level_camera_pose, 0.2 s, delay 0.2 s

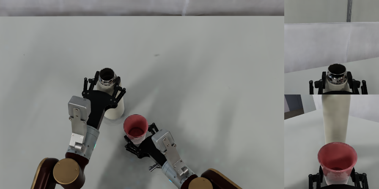R -14 990 342, -63 28 73, 76 0 65, 57. L -88 828 427, 29 1 96, 96 0 -29, 48. Camera 1043, 0 91 42, 100 0 0
R496748336437528573576500565057 L478707357529501596596500471048

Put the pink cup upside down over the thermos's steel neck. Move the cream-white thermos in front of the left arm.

R497747336437527573575496566044 L477706357530501595595500470032
